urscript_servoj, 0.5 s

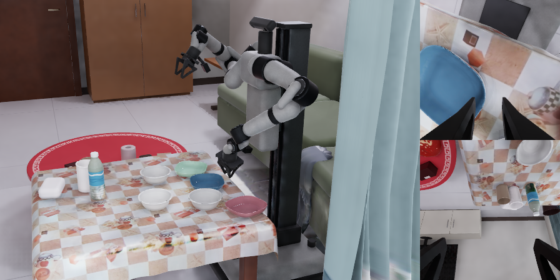R joints 50 84 116 -134 26 -67 -92, 282 -250 428, 58 2 -81, 0 100 3, 89. L joints -17 87 -58 -135 -52 -26 -39, 204 146 90, -10 -36 -93, -36 88 -31, 27. Camera 881 1759 873, -33 -88 -34, -94 35 0
servoj([0.8805, 1.4575, 2.0289, -2.3428, 0.4504, -1.1609, -1.6119]) # right
rq_move(2) # right
servoj([-0.3043, 1.5207, -1.0083, -2.3591, -0.9000, -0.4512, -0.6843]) # left
rq_move(179) # left

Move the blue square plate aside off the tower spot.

servoj([-0.2963, 1.5105, -1.0064, -2.3216, -0.9041, -0.4308, -0.5946]) # left
rq_move(180) # left
